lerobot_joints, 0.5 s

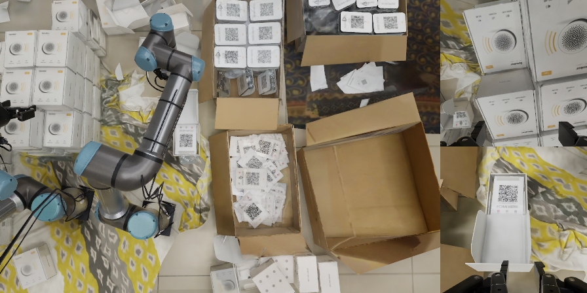R joints 80 -61 63 -71 -98 -19, 605 -212 257, -37 -7 -93, -18 98 0, 35. L joints 72 -126 111 -103 -81 -15, 375 263 441, 49 1 -87, 1 100 2, 88. Camera 250 -476 1529, 10 2 -100, 18 -98 0
{"right_j1.pos": 79.9, "right_j2.pos": -61.2, "right_j3.pos": 63.3, "right_j4.pos": -71.4, "right_j5.pos": -97.7, "right_j6.pos": -19.3, "right_grip.pos": 40, "left_j1.pos": 72.4, "left_j2.pos": -126.3, "left_j3.pos": 111.1, "left_j4.pos": -102.6, "left_j5.pos": -81.2, "left_j6.pos": -14.8, "left_grip.pos": 100}

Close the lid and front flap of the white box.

{"right_j1.pos": 80.1, "right_j2.pos": -57.4, "right_j3.pos": 61.1, "right_j4.pos": -69.7, "right_j5.pos": -99.1, "right_j6.pos": -18.8, "right_grip.pos": 40, "left_j1.pos": 72.4, "left_j2.pos": -126.3, "left_j3.pos": 111.1, "left_j4.pos": -102.6, "left_j5.pos": -81.2, "left_j6.pos": -14.8, "left_grip.pos": 100}
